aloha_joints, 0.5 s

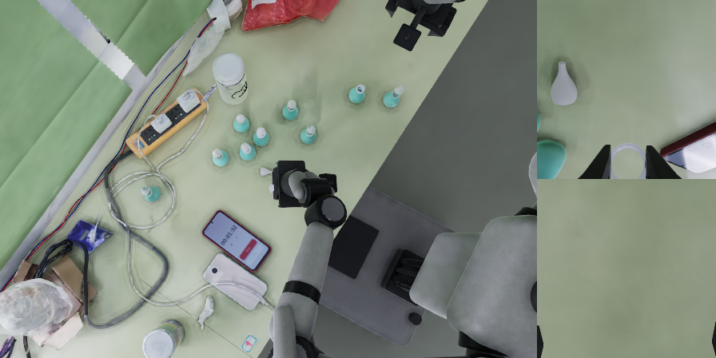R joints -52 98 -68 -106 -3 -3 -56, 293 -464 187, 0 0 -100, 100 -2 0, 89. L joints -56 23 -91 -103 -53 29 -73, 395 -4 85, 32 18 -93, -50 87 -1, 18. Camera 362 101 1157, 6 -11 -99, -89 -46 0
[-0.981, 0.408, -1.595, -1.792, -0.927, 0.507, -1.280, 0.20, -0.909, 1.717, -1.188, -1.843, -0.048, -0.054, -0.982, 0.99]

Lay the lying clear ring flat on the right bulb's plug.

[-0.828, 0.306, -1.310, -1.822, -0.593, 0.568, -1.376, 0.06, -0.909, 1.717, -1.188, -1.843, -0.048, -0.054, -0.982, 0.99]
